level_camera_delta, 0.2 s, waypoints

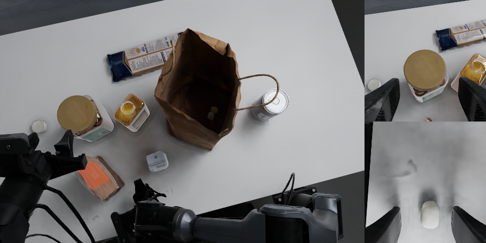R -86 769 -118, -13 99 -4, -39 -1 92, 49. L -244 495 49, -5 71 70, 100 0 6, 60. Camera 791, 2 99 17, 100 -2 0

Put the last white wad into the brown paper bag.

R500509503500499499489 L500500500500500500501
